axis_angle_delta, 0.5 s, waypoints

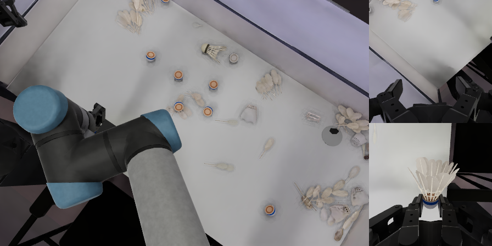R 199 173 107, 0 -1 -100, -100 -3 0, 24. L 329 391 305, -1 1 -100, -67 -74 0, 85. Camera 244 -69 865, 14 10 -99, 58 -81 0

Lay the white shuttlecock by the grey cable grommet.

right position: 15.5 -10.4 -1.7; rotation: 0.02 -0.01 1.00 3.1; gripper: 0.0
